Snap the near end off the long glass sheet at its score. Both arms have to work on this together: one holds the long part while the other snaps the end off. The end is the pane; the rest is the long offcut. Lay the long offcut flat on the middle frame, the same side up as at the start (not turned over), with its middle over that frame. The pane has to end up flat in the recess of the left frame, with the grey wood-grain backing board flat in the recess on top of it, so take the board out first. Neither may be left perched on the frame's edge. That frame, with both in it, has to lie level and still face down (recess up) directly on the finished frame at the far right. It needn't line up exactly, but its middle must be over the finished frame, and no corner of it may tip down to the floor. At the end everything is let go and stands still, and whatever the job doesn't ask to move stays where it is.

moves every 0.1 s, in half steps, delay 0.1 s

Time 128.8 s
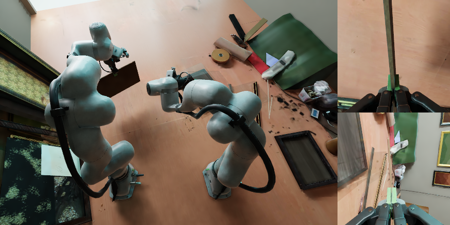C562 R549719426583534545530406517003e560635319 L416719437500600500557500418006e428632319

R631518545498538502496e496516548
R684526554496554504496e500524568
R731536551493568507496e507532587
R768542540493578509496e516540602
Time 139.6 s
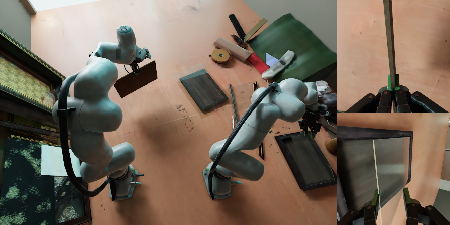C562 R736762349518561423513421440045e627667353 L450719440500599510553509416006e434631317

R491564509535506509500 L589510513516500501494
R491562509533504509500 L589510513516502501494
R491558509531504509500 L591512516516502501494
R491556509531502511500 L593512518516502499494
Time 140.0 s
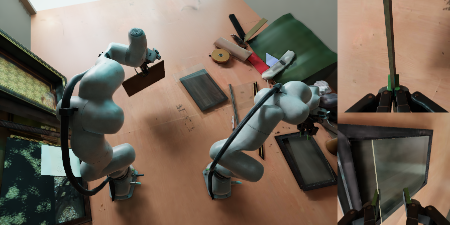C562 R735771351516572433514431429045e629665350 L464719441499599516552514416006e436631317

R493554507529502510500 L595516520516502499494
R494552505529502510500 L595516520516502497494
R494536503521502510500 L597518518518502498494
R494520503515502509500 L599518516520504496494
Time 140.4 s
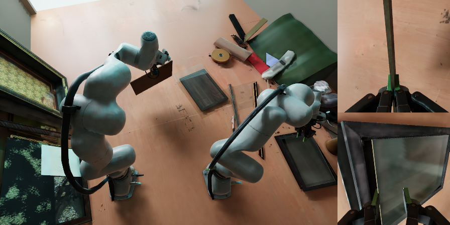C562 R735778351514580442515441421045e631664347 L478720442498597523551521416006e438631318

R496508504509502507500 L599520510524506496494
R496504506507502507500 L600522504528506496494
R496504506508502505500 L599524496532508497494
R496506504507502507500 L597524490534508497494
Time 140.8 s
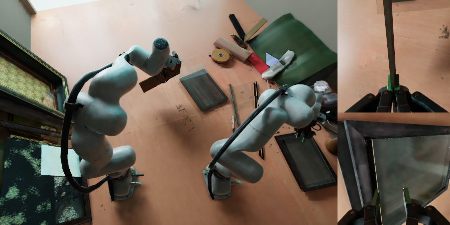C562 R735779351513582444516443420045e632664346 L493721443498594534548530418006e440631319

R496506502505502506500 L592524482536510497494
R498506502505502506500 L586524477538510497494
R498506502505502506500 L579522472539510495494
R498506502505502506500 L573520468539510495494
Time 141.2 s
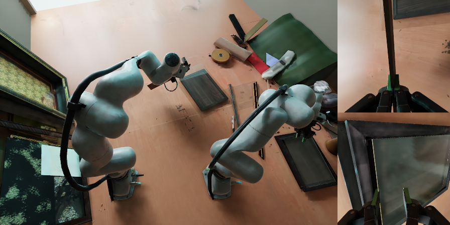C562 R735779352513582445516443419045e632664346 L506724441498586551544546423006e442631318

R498506502505502506500 L567518463539512495494
R498506502505502506500 L563516461537512495494
R498504502504502504500 L562516459537512495494
L560516459535512495494
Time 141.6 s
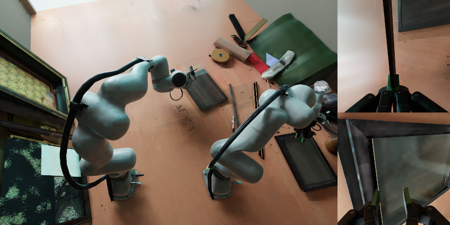C562 R734780352512583446516445418045e632664346 L515726437500574568539562432006e443631317

L543514467523510494494
L537516469521510494494
L530516474518508496494
L528516474518506498494
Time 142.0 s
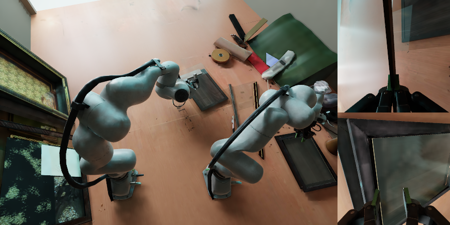C562 R734780352511584446517445418045e632663345 L522727433505562578536572441006e445631317

L524516476512504499494
L524516478510504499494
L522516480510504499494
L522518480510504499494
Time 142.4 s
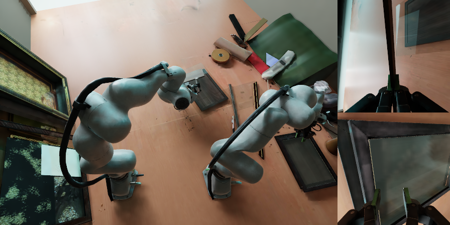C562 R734780352511584447516446418045e632663345 L525728431507555583535577446006e445632316

L522518478510504499494
L522520476508504499494
L522518476508504499494
L518518479506504499494
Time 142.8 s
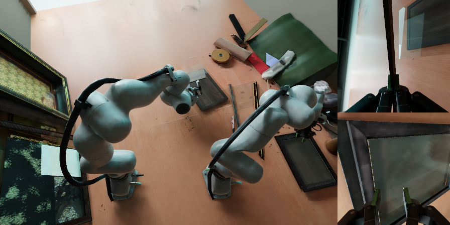C562 R734780352511584446516445418045e632663345 L528729430508550586534580451006e446632317

L513516483
L509516487
L507514489
L505514488
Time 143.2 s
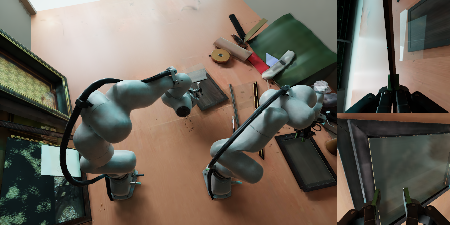C562 R734780352511584446517445418045e632664345 L529729429508548588534581453006e447632317

L507514489
L507514489
L507514489
L507514489
L507514489
L505514488
L503510490
L501504494
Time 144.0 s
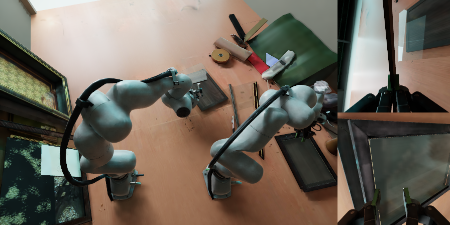C562 R734780352511584446517445418045e633664346 L529730428509548587534581452006e447632318

hold
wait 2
R499486508
R497472516
R494446528
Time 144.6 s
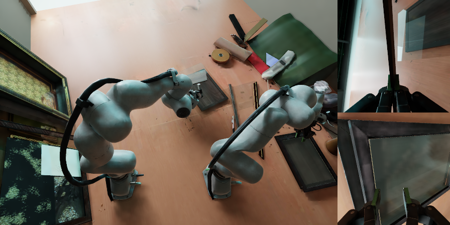C562 R734780352511584446517445418045e632664346 L529731427509548587534581452006e447632318

R491424537
R487406541
R487396541
R488424525
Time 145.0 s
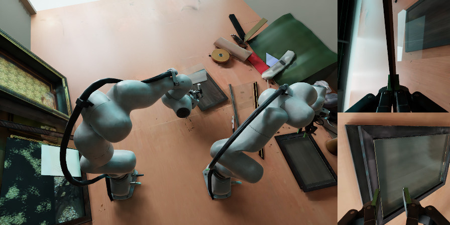C562 R734770358511583446516444418045e631662346 L530731427509548587534581452006e447632318

R491454511
R494482498
R495494492
R497496492
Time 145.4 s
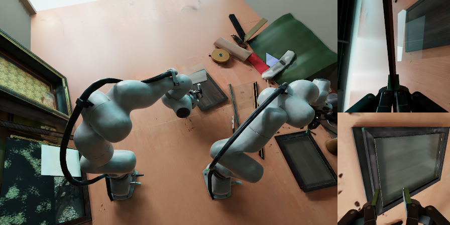C562 R733763361511583446515445418045e629660345 L530731427509548587534581452006e447632318

R497496494
R497496494
R497496494
R497496494
R497498494
R496498496
R494498498
